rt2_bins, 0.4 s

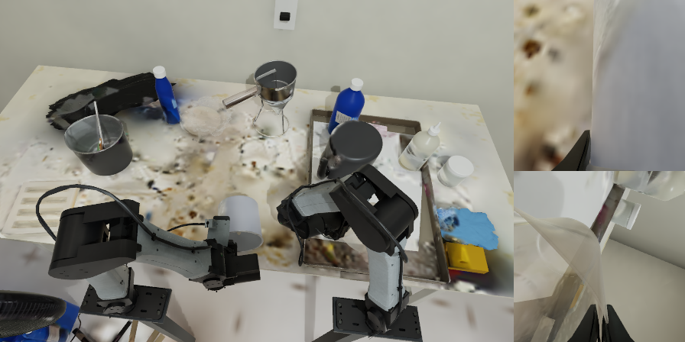R 258 -274 112, 44 -84 -32, 42 -13 90, 6. L 166 103 60, 70 12 -70, 10 -99 -7, 10. Camera -146 -8 888, 56 2 -83, 6 -100 2

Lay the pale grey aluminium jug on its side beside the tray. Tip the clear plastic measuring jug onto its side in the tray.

0 126 128 128 128 130 126 97 126 130 128 130 130 130 88
